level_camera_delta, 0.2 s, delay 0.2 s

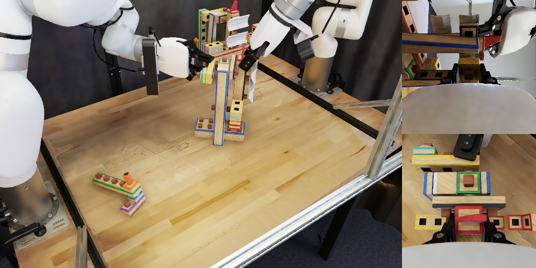R 128 444 854, -50 86 7, 15 1 99, 31. L 24 459 866, 91 2 -42, 2 -100 -1, 31. Camera 700, 0 64 77, 100 0 0

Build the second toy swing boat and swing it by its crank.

R500500500500500500469 L508501499499501500469
